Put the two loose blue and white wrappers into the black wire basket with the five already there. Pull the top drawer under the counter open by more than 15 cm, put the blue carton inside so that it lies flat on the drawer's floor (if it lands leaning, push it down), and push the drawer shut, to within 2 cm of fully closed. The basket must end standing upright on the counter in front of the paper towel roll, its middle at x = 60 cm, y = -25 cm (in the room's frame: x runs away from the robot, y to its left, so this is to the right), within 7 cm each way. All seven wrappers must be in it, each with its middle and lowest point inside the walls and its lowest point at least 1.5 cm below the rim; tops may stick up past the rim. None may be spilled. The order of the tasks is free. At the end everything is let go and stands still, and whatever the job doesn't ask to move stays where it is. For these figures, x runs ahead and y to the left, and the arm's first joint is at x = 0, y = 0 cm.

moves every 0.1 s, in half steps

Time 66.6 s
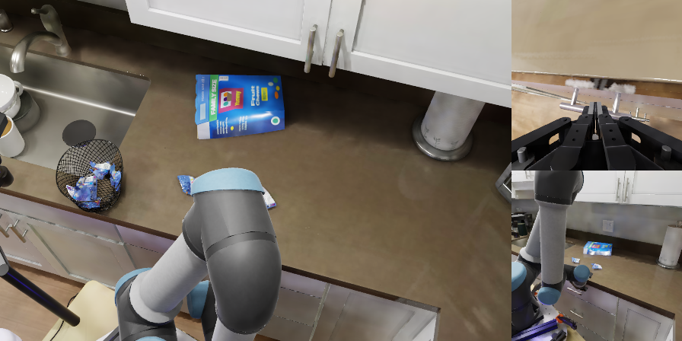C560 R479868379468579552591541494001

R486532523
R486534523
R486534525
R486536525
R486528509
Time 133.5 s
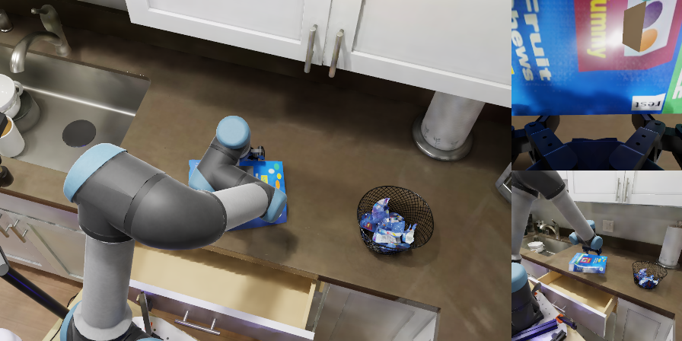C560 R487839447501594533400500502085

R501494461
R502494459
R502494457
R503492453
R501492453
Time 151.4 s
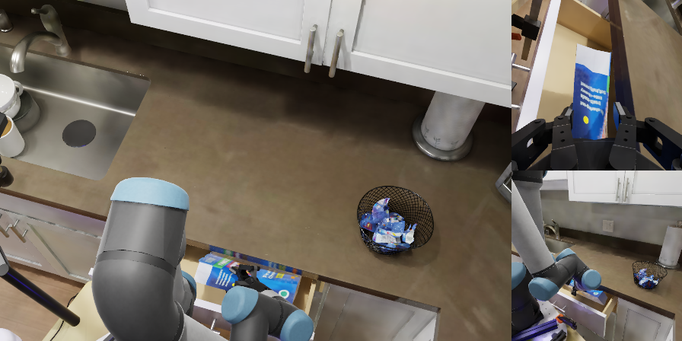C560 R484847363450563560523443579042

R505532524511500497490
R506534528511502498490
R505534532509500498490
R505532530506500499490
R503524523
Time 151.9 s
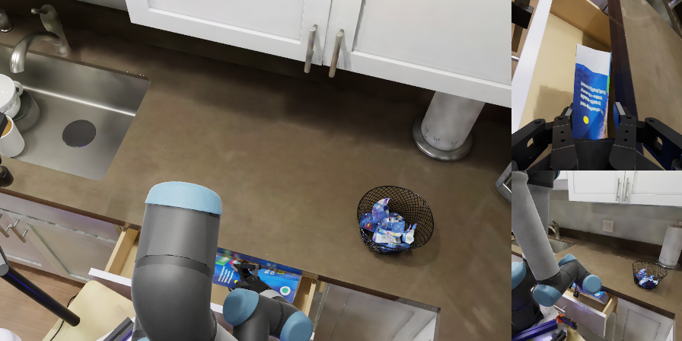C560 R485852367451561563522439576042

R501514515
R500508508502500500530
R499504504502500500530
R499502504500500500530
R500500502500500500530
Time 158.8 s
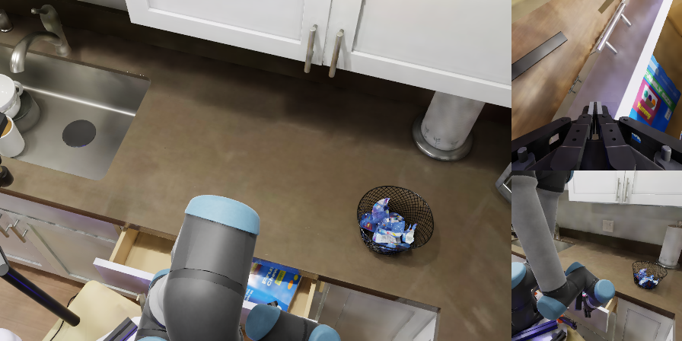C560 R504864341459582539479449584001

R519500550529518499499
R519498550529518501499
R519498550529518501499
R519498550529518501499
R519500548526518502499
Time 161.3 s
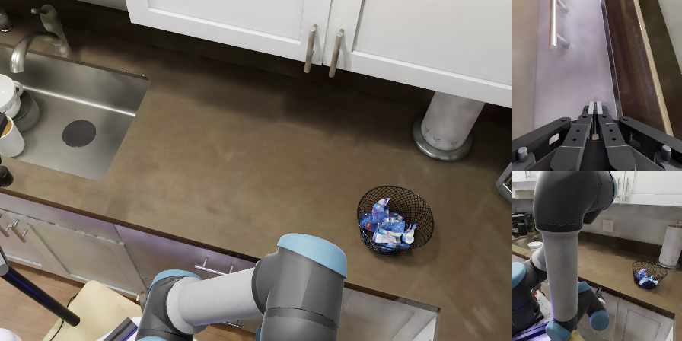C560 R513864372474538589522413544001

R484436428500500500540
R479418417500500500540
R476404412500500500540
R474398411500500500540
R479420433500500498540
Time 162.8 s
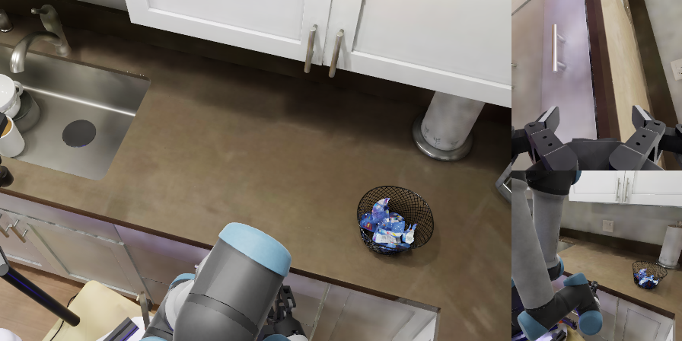C560 R509847356474538589522413544085

hold
hold
hold
hold
hold
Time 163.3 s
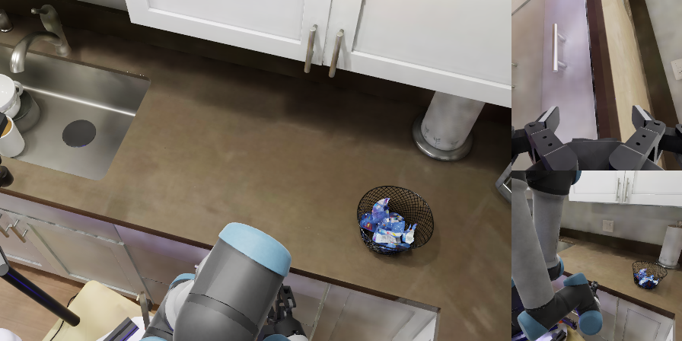C560 R509847356474538589522413544085

hold
hold
hold
hold
hold
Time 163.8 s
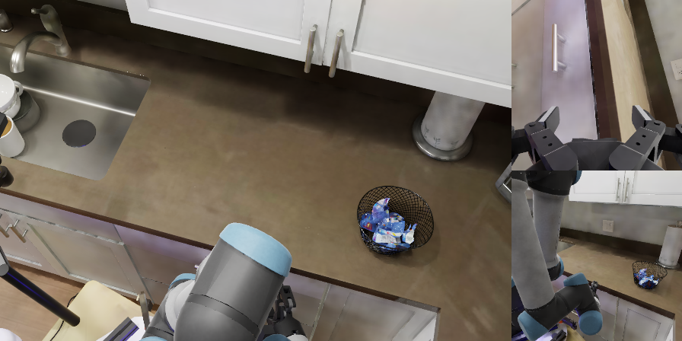C560 R509847356474538589522413544085

done
